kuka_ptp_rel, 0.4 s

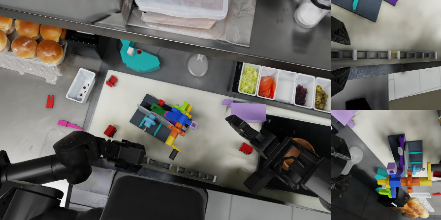R joints -34 -98 58 -137 31 -11 11, 364 -170 281, 46 64 -61, 19 60 77, 29. L joints 6 58 -43 -141 -10 49 -45, 191 92 59, 0 -49 -87, -100 2 -1, 43. Camera 153 -9 1110, 23 6 -97, 23 -97 0

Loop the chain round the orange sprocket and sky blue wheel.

R: GRIP(29.9)
L: PTP_REL {A1 -0.12, A2 -0.08, A3 0.14, A4 0.30, A5 0.33, A6 -0.28, A7 -0.29}
L: GRIP(43.6)
